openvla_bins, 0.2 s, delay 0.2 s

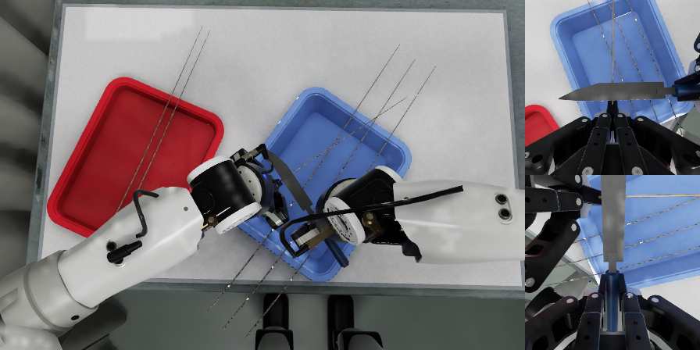R 87 74 653, -14 20 97, 82 -53 23, 16. L 19 17 680, 33 -4 94, 53 83 -15, 2. Camera 837, -1 -15 -99

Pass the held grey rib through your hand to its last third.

128 128 128 128 128 128 0 130 127 127 128 128 128 0
